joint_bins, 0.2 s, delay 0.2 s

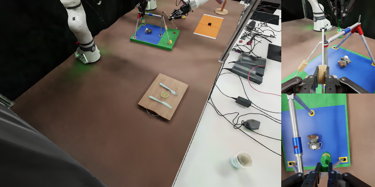R joints 45 0 19 -125 0 126 60, 235 -50 230, 0 0 -100, 5 -100 0, 18. L joints 4 42 -36 -98 -41 106 127, 436 78 183, -62 -68 -40, -74 68 -2, 15. Camera 880 -1118 845, -31 47 -83, 85 52 -2

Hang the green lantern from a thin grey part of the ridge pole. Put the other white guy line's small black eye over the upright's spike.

128 128 128 128 128 128 128 0 128 127 128 127 128 128 128 1
